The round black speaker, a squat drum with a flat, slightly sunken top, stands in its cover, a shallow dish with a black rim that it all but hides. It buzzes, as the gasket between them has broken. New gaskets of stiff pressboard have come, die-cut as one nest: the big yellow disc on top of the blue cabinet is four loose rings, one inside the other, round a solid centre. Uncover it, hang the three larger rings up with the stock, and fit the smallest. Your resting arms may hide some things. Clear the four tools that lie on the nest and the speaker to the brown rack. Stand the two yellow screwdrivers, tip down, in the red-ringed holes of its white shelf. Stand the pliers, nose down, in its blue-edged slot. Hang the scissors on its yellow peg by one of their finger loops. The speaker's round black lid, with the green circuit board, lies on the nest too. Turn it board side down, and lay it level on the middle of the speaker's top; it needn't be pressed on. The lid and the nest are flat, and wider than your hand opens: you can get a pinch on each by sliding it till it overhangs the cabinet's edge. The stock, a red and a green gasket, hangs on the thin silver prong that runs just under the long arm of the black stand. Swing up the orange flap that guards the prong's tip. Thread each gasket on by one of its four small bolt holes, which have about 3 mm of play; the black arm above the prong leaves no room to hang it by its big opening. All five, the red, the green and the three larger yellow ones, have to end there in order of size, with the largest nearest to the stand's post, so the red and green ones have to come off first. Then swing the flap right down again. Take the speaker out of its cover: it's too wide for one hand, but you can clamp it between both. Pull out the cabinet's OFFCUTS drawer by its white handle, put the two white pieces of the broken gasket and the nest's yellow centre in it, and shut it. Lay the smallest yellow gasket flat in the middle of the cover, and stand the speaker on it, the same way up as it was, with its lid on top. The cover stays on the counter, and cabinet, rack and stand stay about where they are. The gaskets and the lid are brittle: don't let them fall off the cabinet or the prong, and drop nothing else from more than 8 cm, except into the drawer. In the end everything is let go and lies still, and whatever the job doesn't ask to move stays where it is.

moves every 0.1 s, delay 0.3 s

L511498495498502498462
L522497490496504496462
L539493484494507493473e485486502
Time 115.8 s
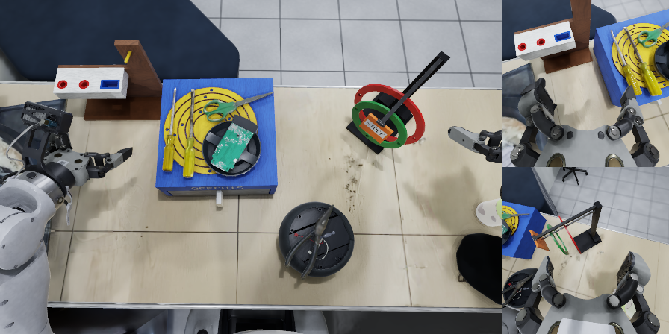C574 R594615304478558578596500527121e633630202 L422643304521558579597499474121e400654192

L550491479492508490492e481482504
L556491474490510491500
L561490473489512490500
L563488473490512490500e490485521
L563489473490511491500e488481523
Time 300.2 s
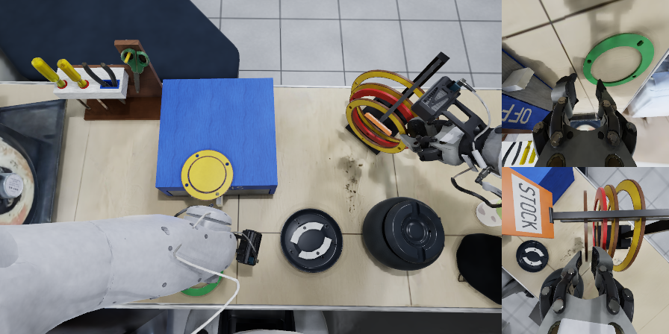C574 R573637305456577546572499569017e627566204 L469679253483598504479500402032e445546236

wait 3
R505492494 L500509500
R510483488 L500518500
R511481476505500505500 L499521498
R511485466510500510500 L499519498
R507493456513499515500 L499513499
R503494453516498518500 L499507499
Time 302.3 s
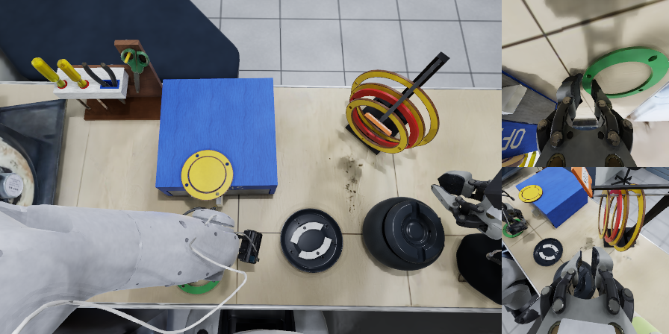C574 R580631280439551561571500571017e630575166 L469687253483598505479501402014e449552242

L500489500
L500496500
hold
hold
hold
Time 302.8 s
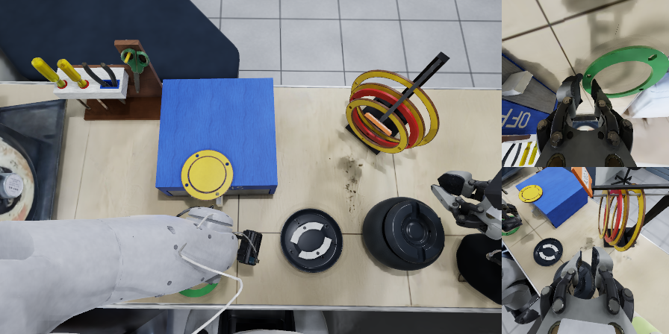C574 R580631280439551561571500571017e630575166 L469681253483598504479501402014e446547237

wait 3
L510495503499497495490
L521490505499493490490
L536481513501488482490
L544475516501486477490
L547469522502484475490
L547466524503483474490
L546464527504482473490
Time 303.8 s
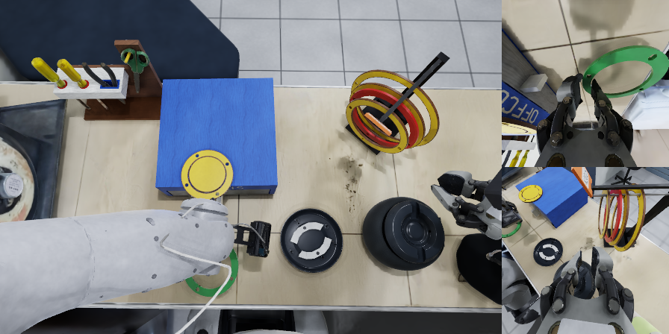C574 R580631280439551561571500571017e630575166 L479675255501600502491502400014e439546235

L544464527504482473490
L541467529504483474490
L540471529503483474490e486511504
L539476530503483474490e491515511
L537480531503483474490
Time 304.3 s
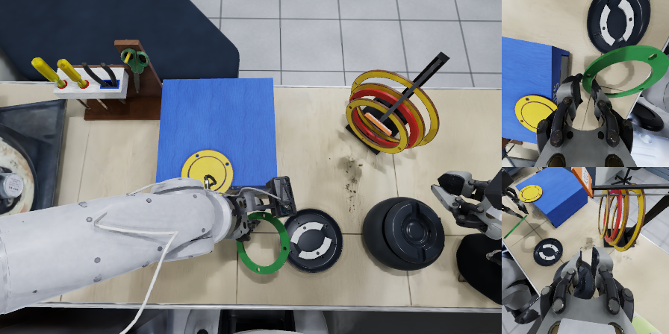C574 R580631280439551561571500571017e630575166 L503658268544588515525505403014e424548232

L536487532502483474490
L535492534501483474490
L535500536501483474490
L535506537502483474490
L533512537501484475490
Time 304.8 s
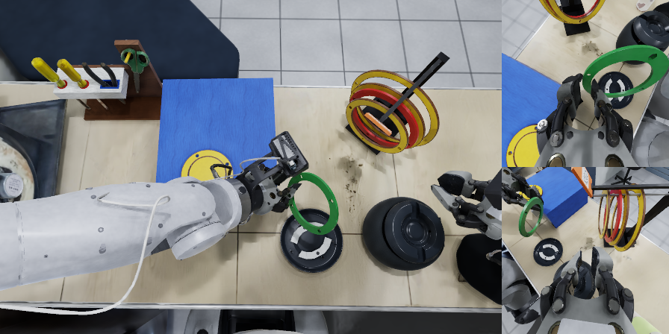C574 R580631280439551561571500571017e630575166 L522646285572558540553492416014e420559240

L532516537501485476490e531559529
L528514533501489484490e531543520
L526511525500495491490
L521503522500498495490
L518502518
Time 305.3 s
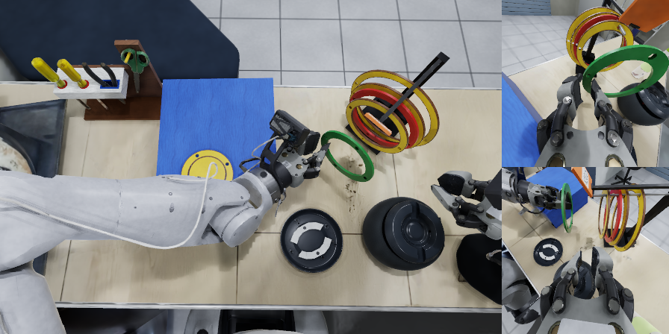C574 R580631280439551561571500571017e630575166 L538648306574522563567469433013e429583255

L511500509
L505500502
hold
hold
hold
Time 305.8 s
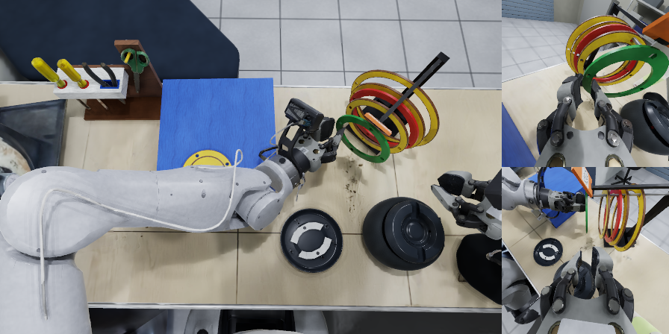C574 R580631280439551561571500571017e630575166 L546649314573517566567465435013e437591258

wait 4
L504500503
L507501507
L508500508
L507500507
L506500506
L506500506
L504500504
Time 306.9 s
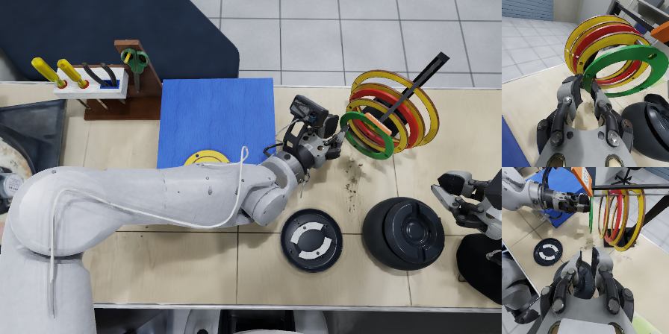C574 R580631280439551561571500571017e630575166 L549650317573517566567464435013e440592259

L502500502
hold
hold
hold
hold
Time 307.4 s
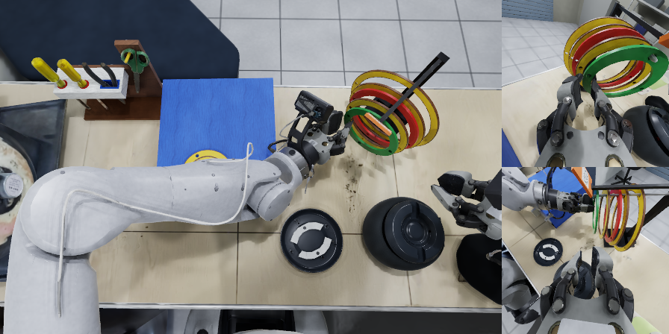C574 R580631280439551561571500571017e630575166 L550650319573517566567464435013e442593259

L504500505
L509501510
L507500507501501500520
L503500502500501500520
L500501500500500501516
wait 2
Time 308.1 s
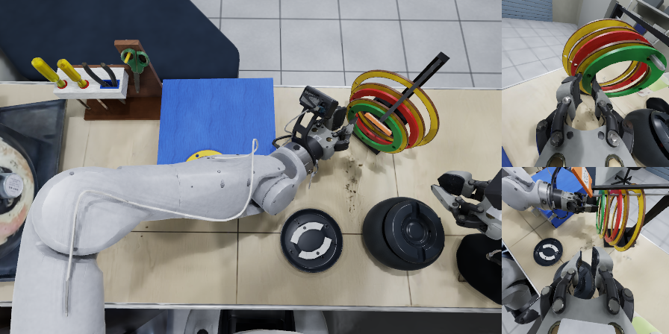C574 R580631280439551561571500571017e630575166 L553650321574517565566464434022e444593259

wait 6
R494495508498504499500 L492500493
R488490515496509497500 L485500486
R476480523494514496500 L477500479497499502509
R470475529491518495500 L474499474495497503509
R468476525493513496500 L470496465489494508505
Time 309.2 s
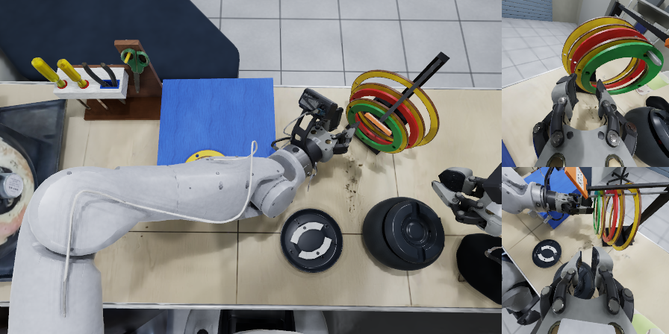C574 R580630282443553563575501566017e631575168 L551650319574517565566465434032e442592259

R470481520495508499500 L468496458483491514500
R476485519495508499500 L468491451481491516500e482456485
R478486519494509498500 L468491447480490517500e489456483
R476489521494510496500 L468492446481490517500
R472489524495510495500 L471494446482491515500
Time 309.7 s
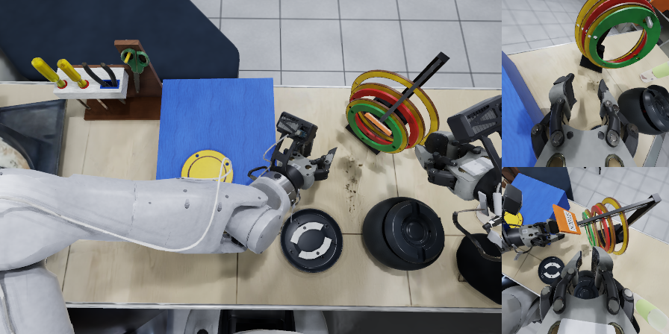C574 R569619294465564569590502544017e633574185 L536652302561543567579465450040e431581255

R471499516497505496500e473472535 L465504455485491513500e502468483
R472507509499501497500e482487528 L459513463488491512500e504466482
R478514497 L450522477492490512500
R484513491 L448527485494490511500
R487517488 L445531491495490510500e501487491
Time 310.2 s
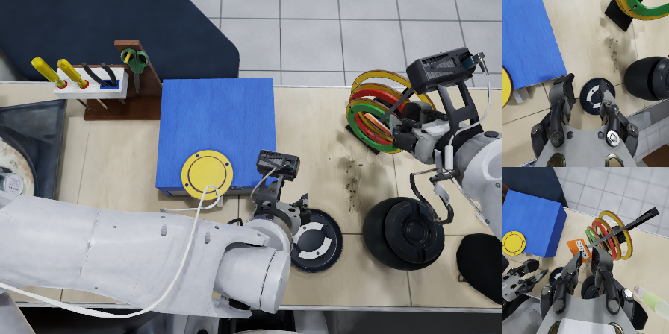C574 R558614303479570568596500530017e622558200 L520652278534575556594476475040e429566249

R489518489 L446533494496490509500e506485491
R492521491 L449529498498491508500
R494522494 L456527498497493507500
R498523497 L469521498497494505500e504498500
R501524499 L477515499498495503500e509495499
